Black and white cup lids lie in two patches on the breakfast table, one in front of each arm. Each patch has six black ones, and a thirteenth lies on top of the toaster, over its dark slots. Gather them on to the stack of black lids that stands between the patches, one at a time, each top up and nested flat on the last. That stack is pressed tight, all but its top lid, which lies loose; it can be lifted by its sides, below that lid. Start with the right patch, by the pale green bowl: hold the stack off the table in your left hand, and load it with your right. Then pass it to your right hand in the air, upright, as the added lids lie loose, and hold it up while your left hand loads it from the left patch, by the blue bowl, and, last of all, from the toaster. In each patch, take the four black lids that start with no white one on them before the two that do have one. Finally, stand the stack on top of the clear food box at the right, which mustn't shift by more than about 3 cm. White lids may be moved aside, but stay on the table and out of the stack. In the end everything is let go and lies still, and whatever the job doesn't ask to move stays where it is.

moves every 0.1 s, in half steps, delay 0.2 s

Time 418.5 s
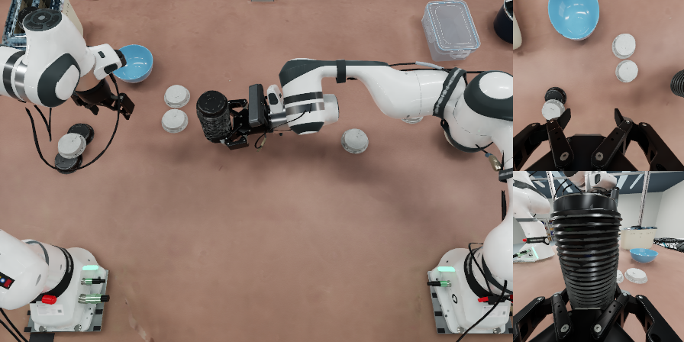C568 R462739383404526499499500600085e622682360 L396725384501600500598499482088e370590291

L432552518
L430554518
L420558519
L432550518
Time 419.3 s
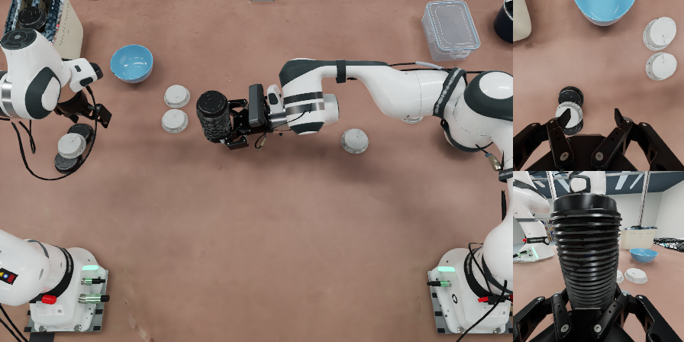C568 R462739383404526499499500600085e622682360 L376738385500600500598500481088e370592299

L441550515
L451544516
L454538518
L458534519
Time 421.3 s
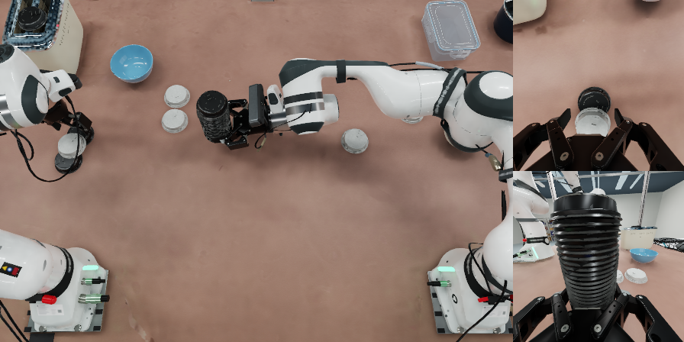C568 R462739383404526499499500600085e622682360 L357751387500600500599500483088e372597313

L504496498
L504494496
L502494494
L502494494
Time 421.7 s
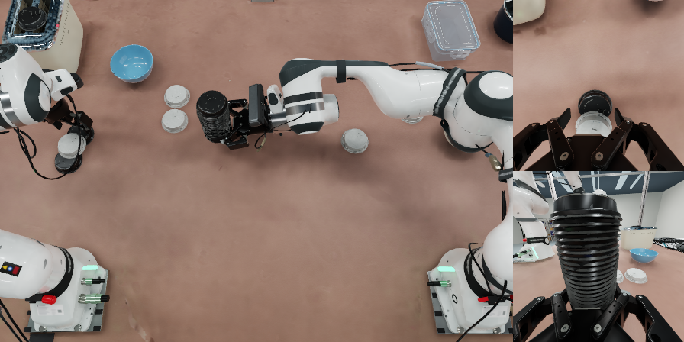C568 R462739383404526499499500600085e622682360 L357753388499600499599500483088e372598315

L502494494
L502494494
L502494494
L502494494
L502494496
L502494496
L502494496
L502496496
L500498496
L500500494
L500500496
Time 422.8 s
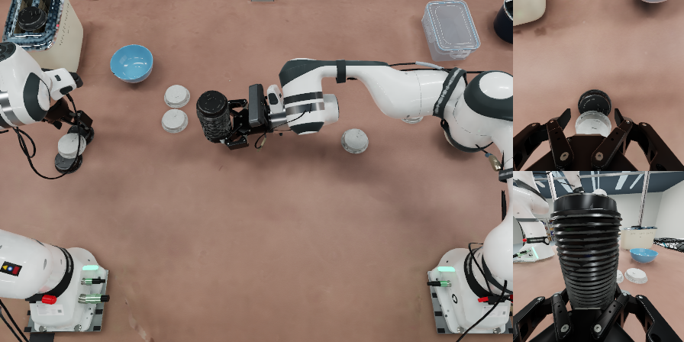C568 R462739383404526499499500600085e622682360 L357752388500600499599500483088e372597315

hold
hold
hold
hold
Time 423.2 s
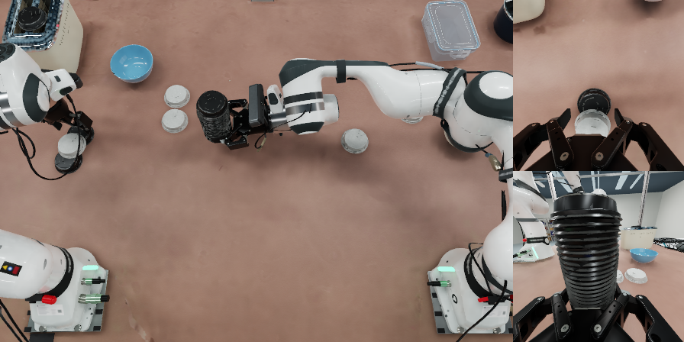C568 R462739383404526499499500600085e622682360 L357752387500600499599500483088e372597314

L500516502
L502530500
L502540502
L500548504
L495546508
L493542509
L493534509
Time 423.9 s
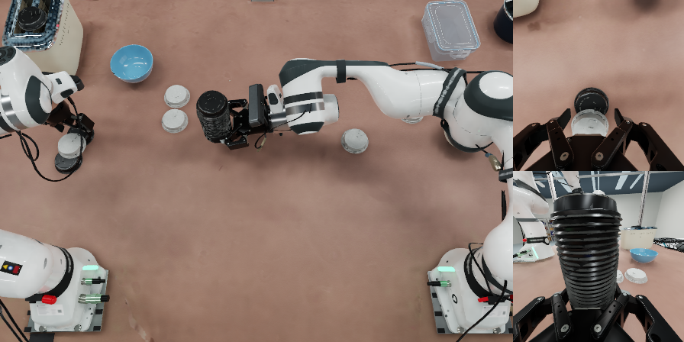C568 R462739383404526499499500600085e622682360 L358754386502600499599498483088e372597315

L493526511
L493522513
L493520513
L493520513
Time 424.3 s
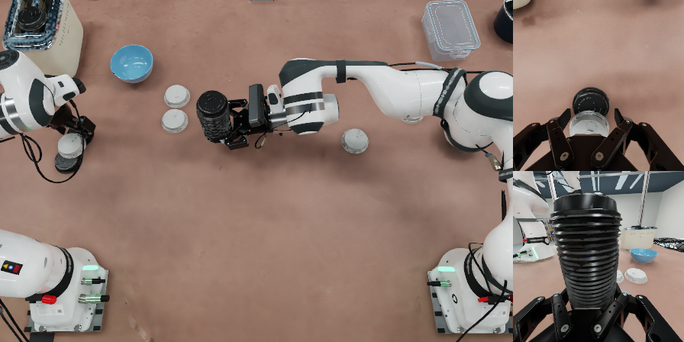C568 R462739383404526499499500600085e622682360 L358756385501600499599498483088e372598317

L495520514
L495516512500498502460
L497510512500500502460
L497504508500500502460
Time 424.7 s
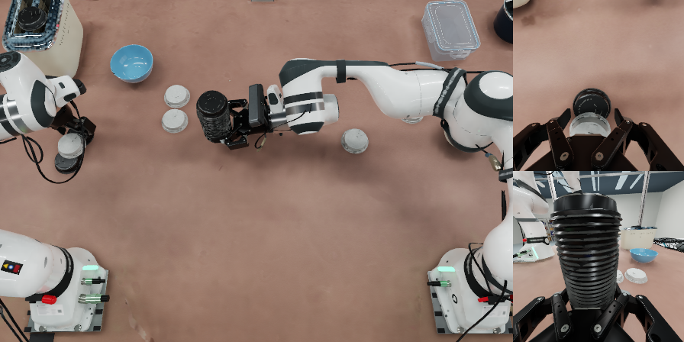C568 R462739383404526499499500600085e622682360 L358757386501600500599499483087e373599319

L498502504500500500460
L504492518500498500460
L509480535500498500460
L514464547
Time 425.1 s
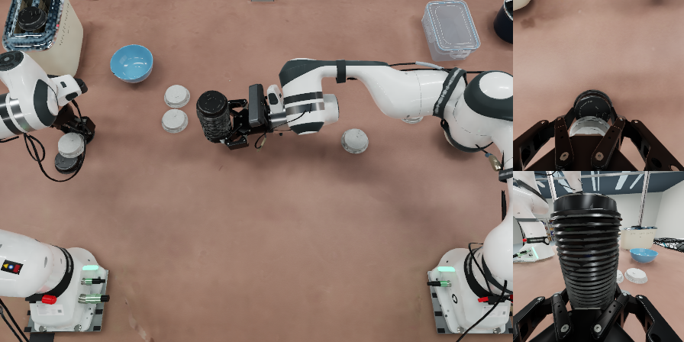C568 R462739383404526499499500600085e622682360 L357758387500600500599500483074e373600320

L520450550
L521432538
L518416524
L526406506
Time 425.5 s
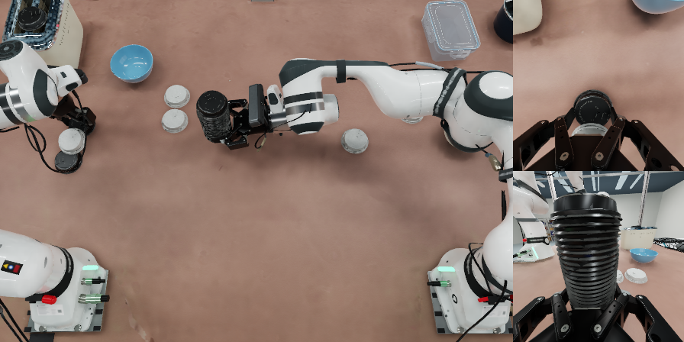C568 R462739383404526499499500600085e622682360 L359755395501600501599500483074e374600320

L535396493
L566390479
L589388471498500500490
L599400466
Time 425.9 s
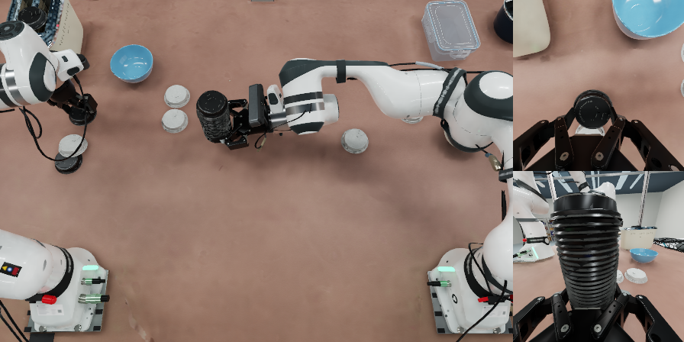C568 R462739383404526499499500600085e622682360 L361747399500600500599500483074e374599317

L597412462
L592424459
L563442461
L559444461
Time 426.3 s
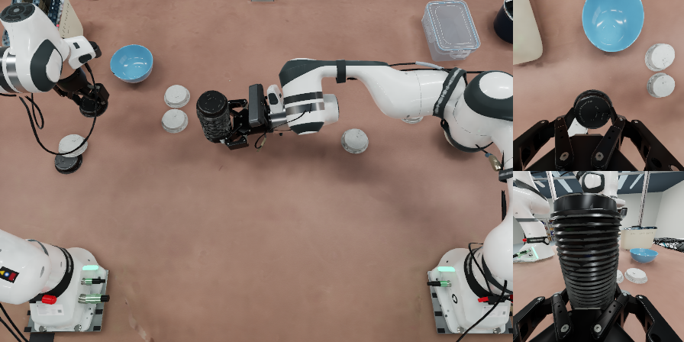C568 R462739383404526499499500600085e622682360 L377734399501600500598499482074e374594307

L561442461
L572436460500500504490
L559440465
L561436467
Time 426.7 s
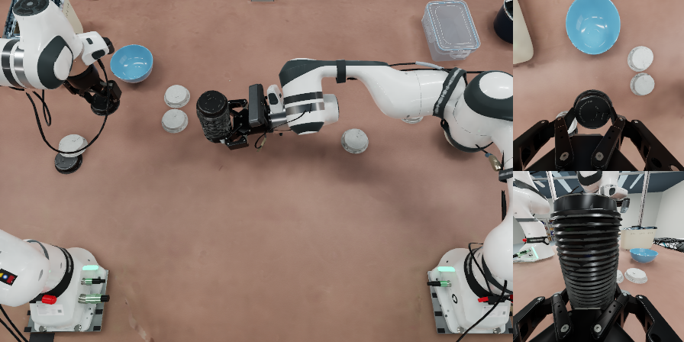C568 R462739383404526499499500600085e622682360 L386729398501600500598499482074e374593303

L561434469
L567432469
L552440472
L554438472
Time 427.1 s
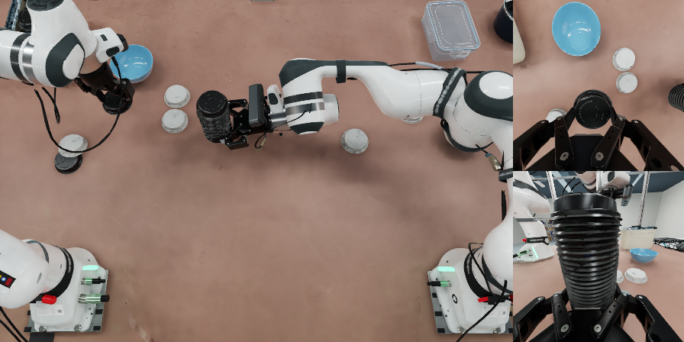C568 R462739383404526499499500600085e622682360 L399723395502600500598498481074e374592298

L556438473500500504490
L565432471
L550440474
L554438474
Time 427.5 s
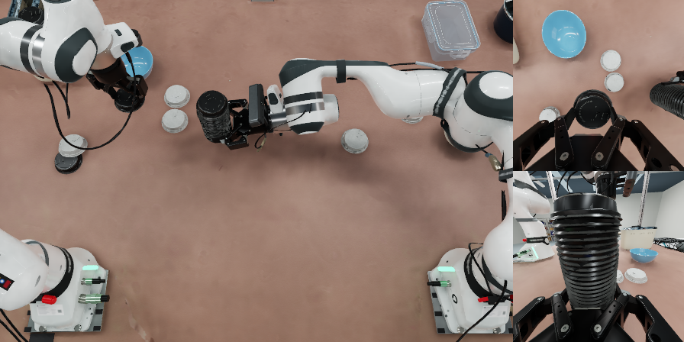C568 R462739383404526499499500600085e622682360 L410717393502600500598498480074e374591296

L556436473
L565432471
L552440474
L556440475
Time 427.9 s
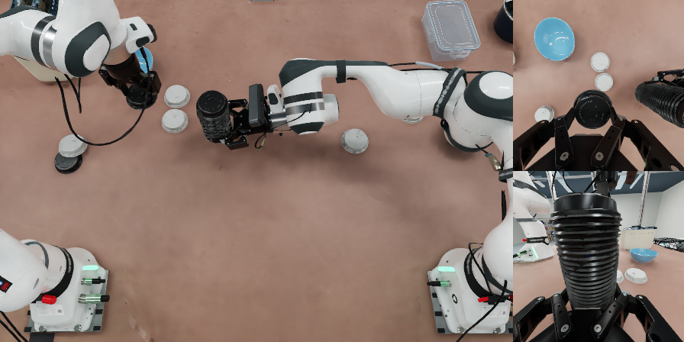C568 R462739383404526499499500600085e622682360 L419712392502600500598498480074e375591295

L558442473500498504490
L567440471
L550450476
L556458479
